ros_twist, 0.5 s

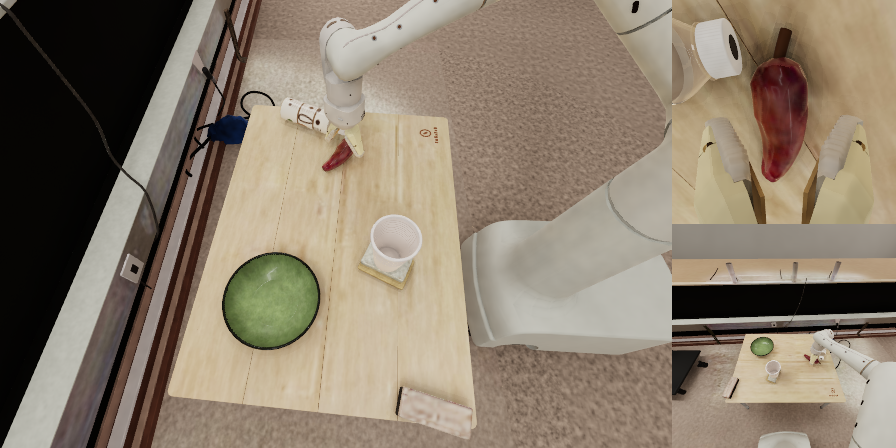R 575 -255 42, 0 0 -100, -86 52 0, 84. Camera 559 325 703, 3 -46 -89, -100 -6 0

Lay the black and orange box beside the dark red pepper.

twist: {linear: {x: 0.000, y: 0.001, z: 0.139}, angular: {x: 0.00, y: 0.00, z: 0.00}}
gripper: {position: 0.085}
